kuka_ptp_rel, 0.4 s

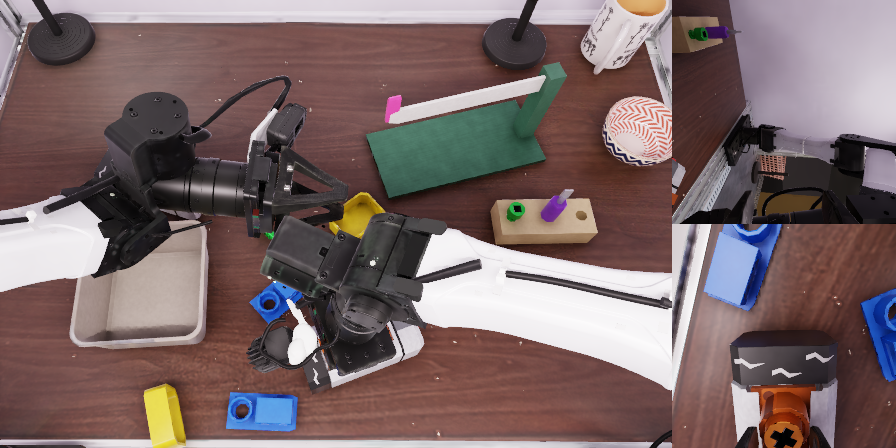R joints 67 117 94 -59 -7 -44, 147 -3 89, -6 17 -98, 94 35 1, 31. L joints -40 102 56 36 54 -81, 262 1 230, -7 -99 -9, -3 -9 100, 40. Camera 3 0 723, 43 0 -90, 0 -100 0

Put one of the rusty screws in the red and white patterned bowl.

R: PTP_REL {A1 0.02, A2 0.07, A3 0.56, A4 -0.97, A5 0.22, A6 0.01}
R: GRIP(0.0)
L: GRIP(40.4)
